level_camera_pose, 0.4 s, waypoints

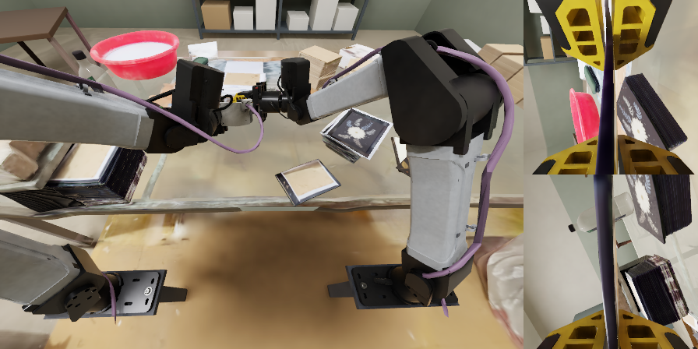R -72 298 475, -96 17 22, 7 92 -38, 3. L -120 280 424, -2 38 92, 6 92 -38, 7. Camera 461, 1 81 58, 100 -1 0
R482575369404517522507592462003 L470570356498538592506592462007

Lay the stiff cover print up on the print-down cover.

R484575368405519523508592461000 L470568350498539592505592462052
